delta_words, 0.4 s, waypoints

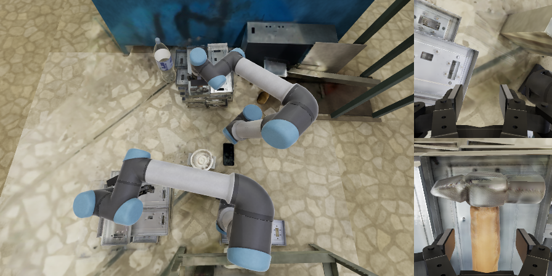R -43 903 637, -1 97 25, -100 0 -5, 62. L -270 823 3, 33 93 14, 87 -36 34, 38. Camera 1173, 0 96 29, 100 0 0

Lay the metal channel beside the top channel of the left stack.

R right 5 up 51 away 67 cw 7 tipright 2 close 1 L right 91 down 26 near 38 tipaway 8 ccw 30 tipright 7 open 4
